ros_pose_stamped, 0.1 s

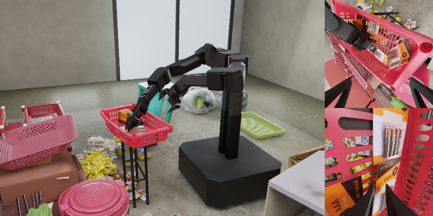R 651 -22 15, 63 13 -76, 75 16 64, 18. L 463 171 222, 41 -51 -76, -35 68 -65, 93. Camera 1013 1695 797, -31 -89 -34, -94 33 0
right_pose: {position: {x: 0.6507, y: -0.0222, z: 0.0152}, orientation: {x: 0.590, y: 0.731, z: 0.266, w: 0.217}}
right_gripper: {position: 0.0179}
left_pose: {position: {x: 0.4625, y: 0.1707, z: 0.2222}, orientation: {x: -0.243, y: 0.905, z: -0.319, w: 0.139}}
left_gripper: {position: 0.0932}

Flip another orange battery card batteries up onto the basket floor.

right_pose: {position: {x: 0.6518, y: -0.0334, z: 0.0143}, orientation: {x: 0.592, y: 0.730, z: 0.262, w: 0.219}}
right_gripper: {position: 0.0187}
left_pose: {position: {x: 0.4600, y: 0.1670, z: 0.2213}, orientation: {x: -0.246, y: 0.904, z: -0.325, w: 0.130}}
left_gripper: {position: 0.0942}
